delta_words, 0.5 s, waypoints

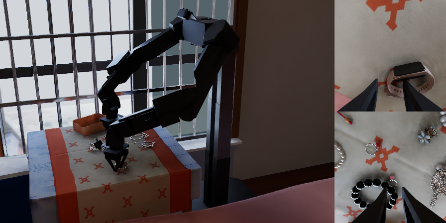R -267 751 1732, 0 100 1, -65 1 -76, 22. L -209 773 1439, 1 100 0, 42 0 91, 37. Base. Camera 795, 0 34 94, 100 0 0

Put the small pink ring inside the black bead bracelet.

R right 4 down 10 near 3 ccw 2 close 5 L left 4 up 12 near 2 cw 1 tipright 1 open 1 B500500500
